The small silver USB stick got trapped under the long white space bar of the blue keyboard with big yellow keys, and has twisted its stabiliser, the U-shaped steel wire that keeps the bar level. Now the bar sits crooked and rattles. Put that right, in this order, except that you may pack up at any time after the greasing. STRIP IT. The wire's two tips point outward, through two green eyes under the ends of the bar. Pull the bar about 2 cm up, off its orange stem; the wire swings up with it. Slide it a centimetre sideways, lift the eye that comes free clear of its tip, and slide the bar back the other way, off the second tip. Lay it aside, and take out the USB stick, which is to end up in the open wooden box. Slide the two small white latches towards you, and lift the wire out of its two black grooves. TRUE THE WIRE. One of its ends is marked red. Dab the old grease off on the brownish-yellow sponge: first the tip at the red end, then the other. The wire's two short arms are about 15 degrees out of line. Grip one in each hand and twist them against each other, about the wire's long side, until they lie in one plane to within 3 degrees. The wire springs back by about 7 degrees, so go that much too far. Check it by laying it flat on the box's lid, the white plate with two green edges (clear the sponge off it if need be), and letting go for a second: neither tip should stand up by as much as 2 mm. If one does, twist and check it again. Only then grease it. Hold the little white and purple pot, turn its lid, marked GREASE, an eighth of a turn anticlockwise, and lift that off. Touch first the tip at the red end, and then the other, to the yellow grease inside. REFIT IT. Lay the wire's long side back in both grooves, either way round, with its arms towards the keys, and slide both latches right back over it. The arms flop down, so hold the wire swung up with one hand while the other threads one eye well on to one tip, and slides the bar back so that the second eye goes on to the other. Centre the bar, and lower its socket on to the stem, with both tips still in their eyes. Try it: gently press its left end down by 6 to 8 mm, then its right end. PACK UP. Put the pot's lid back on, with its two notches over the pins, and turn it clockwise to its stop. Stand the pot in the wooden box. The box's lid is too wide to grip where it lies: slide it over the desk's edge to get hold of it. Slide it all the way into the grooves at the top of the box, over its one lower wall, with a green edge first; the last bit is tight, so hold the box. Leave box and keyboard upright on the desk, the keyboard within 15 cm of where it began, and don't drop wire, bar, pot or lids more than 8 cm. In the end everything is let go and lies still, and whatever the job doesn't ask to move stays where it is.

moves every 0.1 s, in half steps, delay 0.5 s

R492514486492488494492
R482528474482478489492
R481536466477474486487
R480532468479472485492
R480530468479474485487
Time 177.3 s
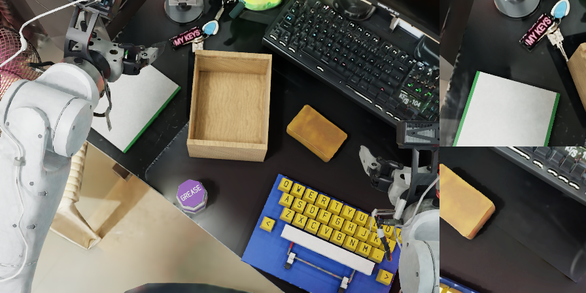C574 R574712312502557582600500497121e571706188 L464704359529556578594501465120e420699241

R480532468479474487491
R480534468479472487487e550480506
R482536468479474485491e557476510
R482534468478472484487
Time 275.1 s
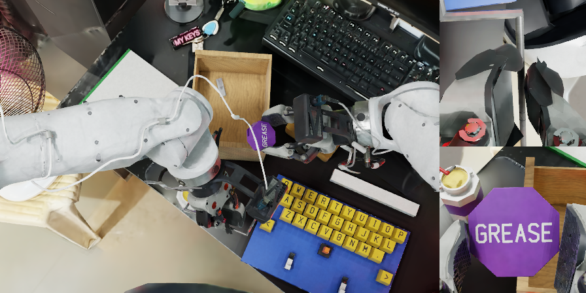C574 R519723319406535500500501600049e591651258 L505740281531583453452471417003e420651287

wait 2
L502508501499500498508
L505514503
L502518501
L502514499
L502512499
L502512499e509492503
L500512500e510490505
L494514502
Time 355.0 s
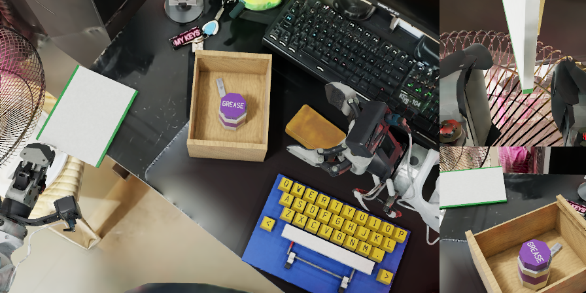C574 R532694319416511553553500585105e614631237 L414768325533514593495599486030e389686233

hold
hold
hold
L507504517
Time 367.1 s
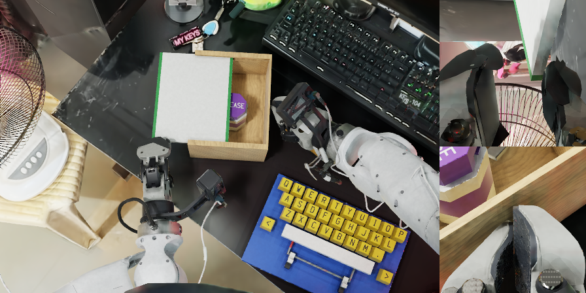C574 R527753343429541558563500577000e585667256 L471745323491517598518597484021e412699231

L492480507481486472500e505504482
L493484511481484470500e511508482
L493488512481484470500
L496488516481484472505
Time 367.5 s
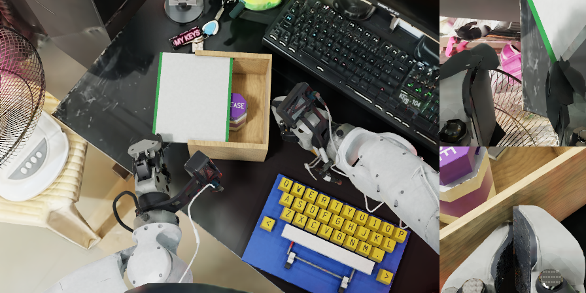C574 R527753343429541558563500577000e585667256 L468741322487534593540588473025e409699229

L497488518481486472505
L501490523483486470505
L499492525483484470500e530510502
L502494527481484472500e537510504
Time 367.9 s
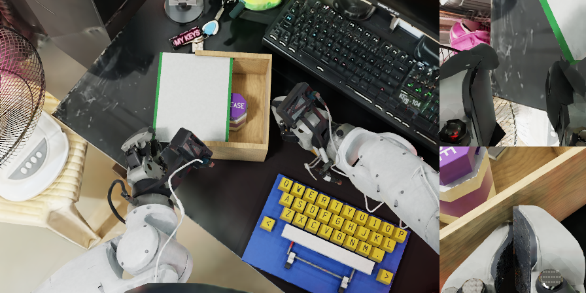C574 R527753343429541558563500577000e585667256 L467739324486551585560573466025e410699228

L500498527481484472500
L500498529481484472500
L498498530481484472500
L501498531481484470500
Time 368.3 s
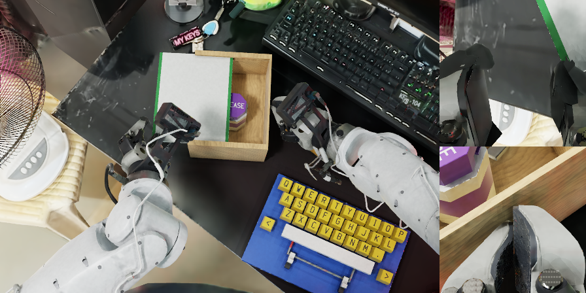C574 R527753343429541558563500577000e585667256 L467738327490565576576554464030e413700229

L499498532481484472500
L499498532481484472506
L500500529481486472506
L500500529481484472505
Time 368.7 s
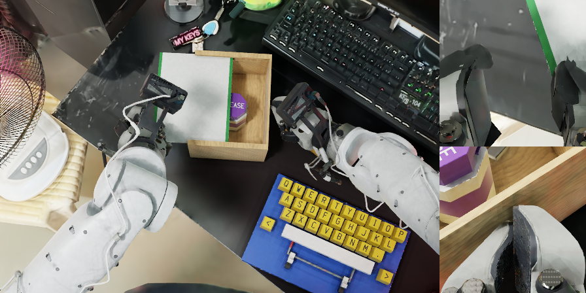C574 R527753343429541558563500577000e585667256 L468739332497577564589531467031e419701232

L500500529481484472500
L502500529481484470500
L502500527479484471500
L501502523479486473500
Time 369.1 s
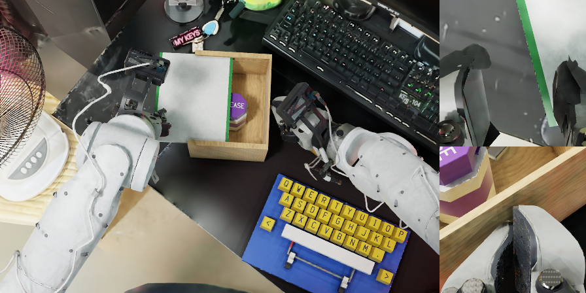C574 R527753343429541558563500577000e585667256 L468739337506584554596510472034e424701237

L503502522481486472500e502486533
L503512516488490483500e492490521
L497516511497496497500
L503518503
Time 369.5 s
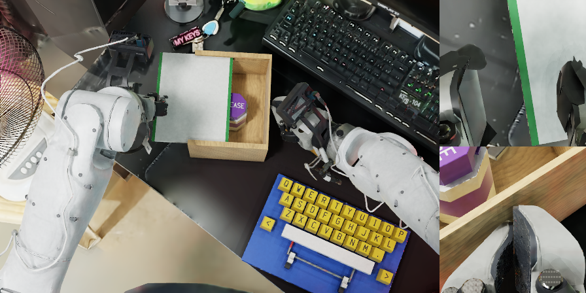C574 R527753343429541558563500577000e585667256 L469740342521589541597484484037e428699244

L507516502
L507514502
L507514502499500498500e487496506
L507514504e486496508
